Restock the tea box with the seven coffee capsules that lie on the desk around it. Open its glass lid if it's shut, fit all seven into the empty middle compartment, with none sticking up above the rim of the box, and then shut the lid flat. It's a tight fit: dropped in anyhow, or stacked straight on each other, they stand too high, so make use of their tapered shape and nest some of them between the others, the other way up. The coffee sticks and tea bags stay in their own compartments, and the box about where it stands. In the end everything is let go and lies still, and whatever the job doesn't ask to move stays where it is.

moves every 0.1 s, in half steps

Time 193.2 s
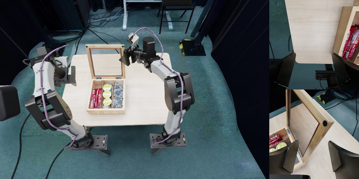C560 R480661401415523547550510586071 L401678359499594534600500505087

R470478471527492495494
R489474448536490489491
R497464427544486487494
R494458419548482486492
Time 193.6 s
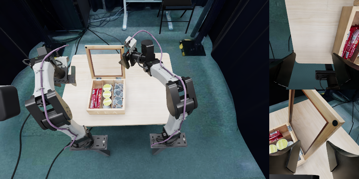C560 R480660394415523547548497588061 L401678359499594534600500505087

R488464413550480485495
R487480411549478484494
R489492410549478484500
R495504416549480484494
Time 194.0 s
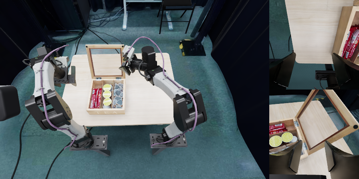C560 R480657379412522543537475589053 L401678359499594534600500505087

R499508418550480483500
R499510423552480482494
R500510425555480482500
R499518427553480479494
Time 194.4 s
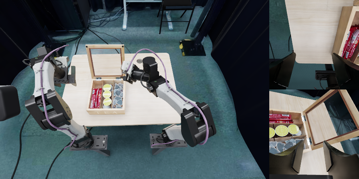C560 R481659365410523537524454586046 L401678359499594534600500505087

R498526428553480476500
R494534433551480473500
R493548436547480470500
R493558440546482471500
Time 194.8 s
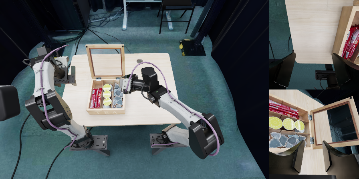C560 R480664353409526532507433574043 L401678359499594534600500505087

R496564444545482470500
R495570447547482470507
R494568452549484472507
R495570458550484474508
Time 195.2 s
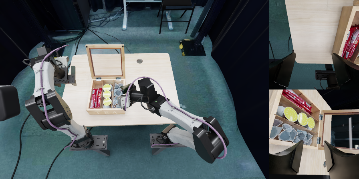C560 R479676343410536527487422561050 L401678359499594534600500505087

R494562468553484476500
R492550476557484478505
R490544480559482482500
R489532490551486487500
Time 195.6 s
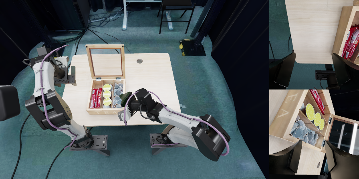C560 R479688336414544525469414541056 L401678359499594534600500505087

R492526498541488491500
R494508506529494498500
R497498507521496503500
R507494503515498505500
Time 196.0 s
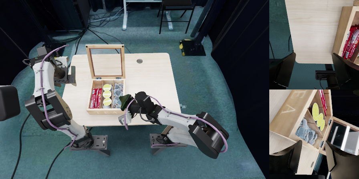C560 R480690336415545526463412530056 L401678359499594534600500505087

R518496503510500505500
R536496501509500506500
R552496500506500506500
R550488493502502503500
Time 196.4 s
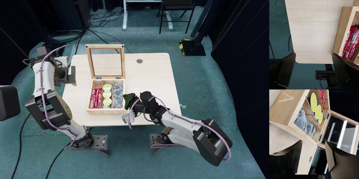C560 R486688339415541533466410527056 L401678359499594534600500505087

R542480483498504501500
R535476480497508499500
R538474486494514499500
R540466496493520497500
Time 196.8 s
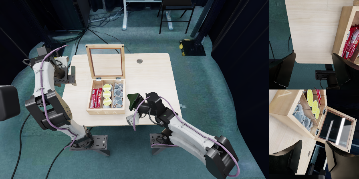C560 R492682336415540536468409526056 L401678359499594534600500505087

R544460503494524499500
R533476508493520500500
R523498507492514498500
R511510507492510498500
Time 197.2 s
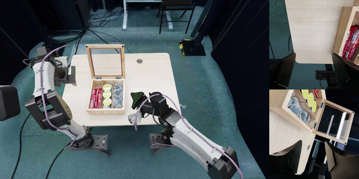C560 R496677335418541541469409529056 L401678359499594534600500505087

R504504507496506500500
R501496509498506504500
R499492510500506504500
R497490511500504504500
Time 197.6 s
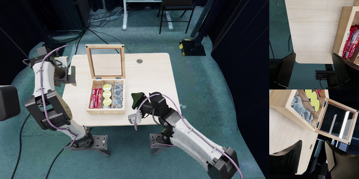C560 R497678335420542541469410531056 L401678359499594534600500505087

R496490509
R495490508
R496488505505500504500
R496488505505500504500
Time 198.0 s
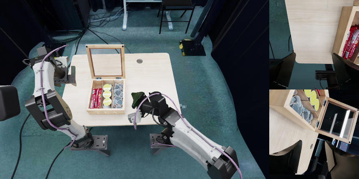C560 R497678336420542542470410532056 L401678359499594534600500505087

R497492502
R498496501
hold
hold
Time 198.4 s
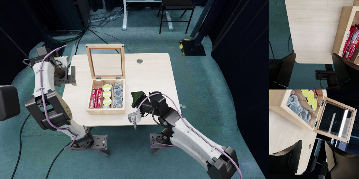C560 R497677337419540543471409531056 L401678359499594534600500505087

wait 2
R498494523486506508500
R494486546476512518500
R490476567467518526500
R480466567465514534500
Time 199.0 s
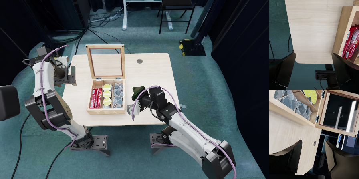C560 R498677346422542547479413544056 L401678359499594534600500505087

R475458563465512538500
R474458561463510539500
R472458560463510542505
R474464561460510542505
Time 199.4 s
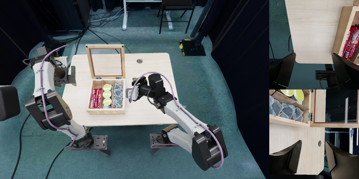C560 R496672358421538549499421561059 L401678359499594534600500505087

R473468559459508540505
R476468560459508540500
R476468560457508541500
R478472559457508541500
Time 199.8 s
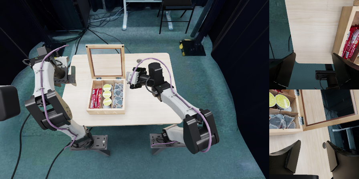C560 R494668371420533550519435574062 L401678359499594534600500505087

R476476560456508539500
R476478560456508539500
R479480560454506540500
R482480561454506540500
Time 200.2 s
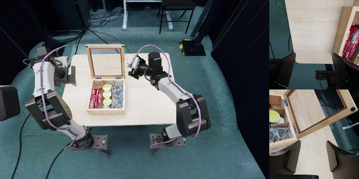C560 R492664383419528551536456582062 L401678359499594534600500505087

R480484562453506539505
R479486560453506539505
R479490560452504540500
R482494561452504540500
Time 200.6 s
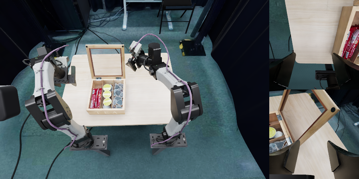C560 R490661396418523552548480585067 L401678359499594534600500505087

R483502563452504540500
R482508561451504538500
R474510538463500528500
R469510515474496519500
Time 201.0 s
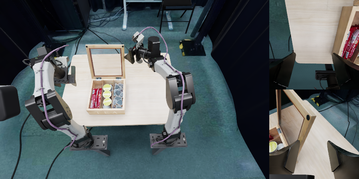C560 R488661407417520553554505584067 L401678359499594534600500505087

R457508496486494511500
R451506493493494507500
R448508492495494503500
R454512494494494501500
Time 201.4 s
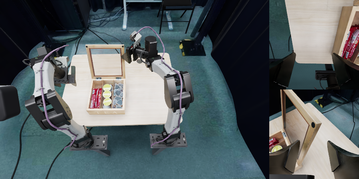C560 R483660406415518550552510585067 L401678359499594534600500505087

R464514499
R471516502
R471518502
R469518500
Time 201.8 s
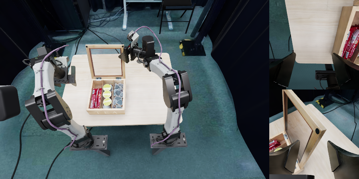C560 R479660406415518550552510585067 L401678359499594534600500505087

R469516500
R471516499
R477516500
R483518499
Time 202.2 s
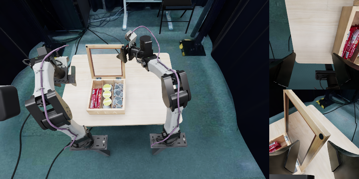C560 R477659406415518550552510585067 L401678359499594534600500505087

R488518500
R488518500
R487518499
R487518499
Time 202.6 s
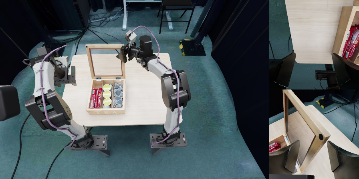C560 R476660406415518550552510585067 L401678359499594534600500505087

R489518497
R494510499
R497504499
hold
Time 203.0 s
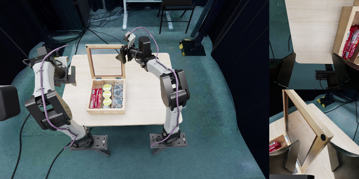C560 R475662406415519549551511585067 L401678359499594534600500505087

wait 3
R500490474510496494500
R500480448520492487500
R503474422530488484495
R510460407538484481495
R514452402544482480492
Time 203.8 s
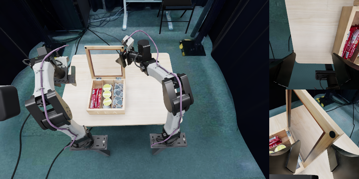C560 R475661397414520548548499587062 L401678359499594534600500505087

R512460398546480479495
R508472396547478478493
R507480394547478478500
R508490396549478476494
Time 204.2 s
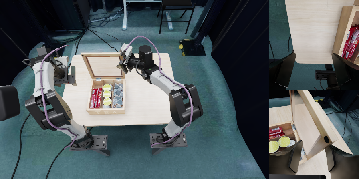C560 R476657383412519544540477589054 L401678359499594534600500505087

R511498397550478478500
R516508401549478476494
R519514406551480475500
R518518411552480474494
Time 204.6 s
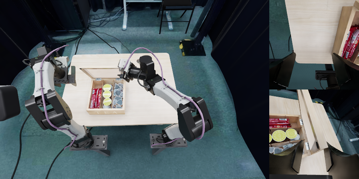C560 R477659368410520538526455585047 L401678359499594534600500505087

R518526411550478471500
R515538418549480469500
R514544425550480466500
R512550429550482466500
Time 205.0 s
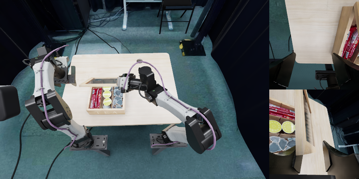C560 R477665355409525532508435576044 L401678359499594534600500505087

R511554434550482466500
R510562437551482468506
R512564443551482468506
R511564450552482470507
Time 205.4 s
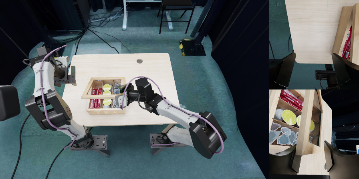C560 R476677344410535527488422562050 L401678359499594534600500505087

R511556460556482472500
R509550469558482476505
R507546474560480479500
R505530485554484485500
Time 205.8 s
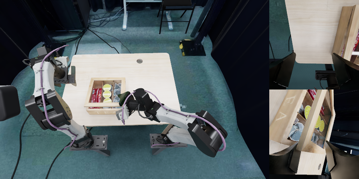C560 R477688337413543525470415543056 L401678359499594534600500505087

R503520493546488490500
R506504501533492496500
R512496504523496500500
R527496505516498499500
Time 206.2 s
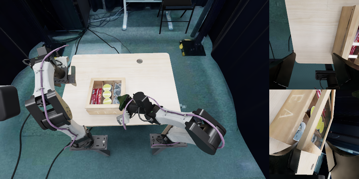C560 R477691336414543526465412531056 L401678359499594534600500505087

R538496504513500501500
R555496501510500501500
R566496496508498502500
R559482489506500501500
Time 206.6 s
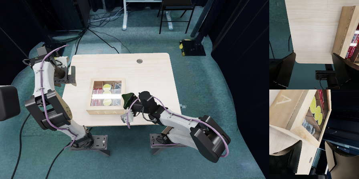C560 R484688340415540533468409527056 L401678359499594534600500505087

R554478480502502499500
R548480475495506496500
R551482480491512494500
R553478486490516492500
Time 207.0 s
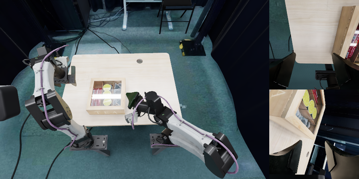C560 R490680337415537537471408525056 L401678359499594534600500505087

R555472494491522494500
R546490495491518494500
R535508495490512492500
R524522497490508492500
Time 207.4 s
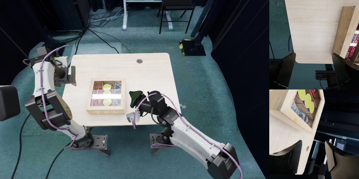C560 R494676337418539541471409528056 L401678359499594534600500505087

R519516500494506494500
R514508500496506498500
R513504501
R510502501
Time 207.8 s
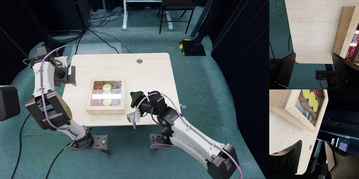C560 R496678337419542542470410531056 L401678359499594534600500505087

R507498500
R504498500
hold
hold
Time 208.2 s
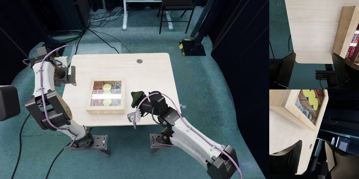C560 R496678337420541543470410532056 L401678359499594534600500505087

hold
hold
hold
hold
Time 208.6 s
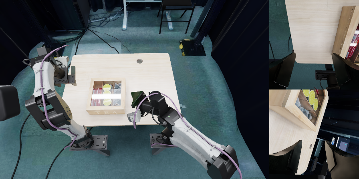C560 R496678337420541543470410532056 L401678359499594534600500505087

hold
hold
hold
hold
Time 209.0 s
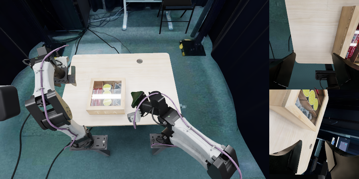C560 R496678337420541543470410532056 L401678359499594534600500505087

hold
hold
hold
hold
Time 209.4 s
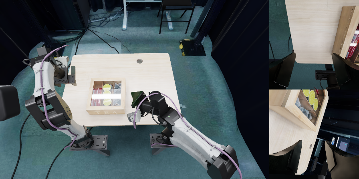C560 R496678337420541543470410532056 L401678359499594534600500505087

done
